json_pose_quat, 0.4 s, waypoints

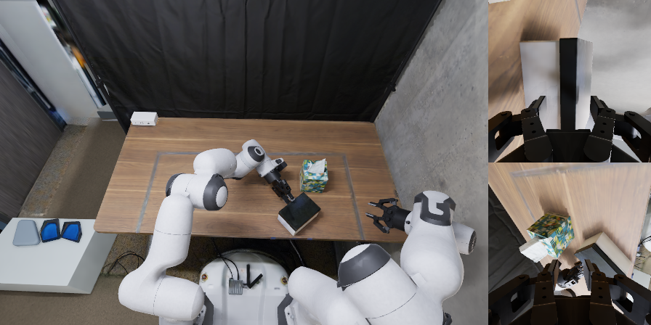R 332 -489 247, 59 48 -65, -80 24 -55, 32. L 457 -195 79, -73 -59 -35, -26 -23 94, 54. Camera -128 -2 1236, 56 1 -83, 2 -100 0
{"right": {"position": [0.332, -0.489, 0.247], "rotation": [0.420, -0.616, 0.667, -0.025], "gripper": 0.032}, "left": {"position": [0.457, -0.195, 0.079], "rotation": [0.516, 0.743, -0.348, -0.247], "gripper": 0.054}}

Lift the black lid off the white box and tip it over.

{"right": {"rotation": [0.419, -0.617, 0.666, -0.019]}, "left": {"position": [0.447, -0.204, 0.083], "rotation": [0.520, 0.742, -0.345, -0.244]}}
